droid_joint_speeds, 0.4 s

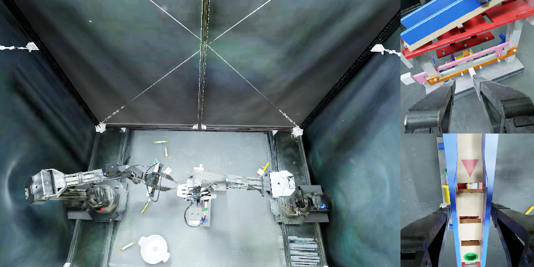R joints -1 26 -40 8 102 -85, -26 13 243, -13 1 -99, 5 100 0, 44. L joints 25 -24 58 80 -33 -47, 42 114 193, -17 -91 -38, -93 28 -25, 20. Camera -219 19 1244, 45 -2 -89, 1 -100 2

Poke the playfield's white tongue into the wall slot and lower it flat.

[-0.01, 0.00, 0.00, 0.01, 0.00, -0.01, 1.00, 0.00, 0.00, 0.00, 0.00, 0.00, 0.00, 0.70]
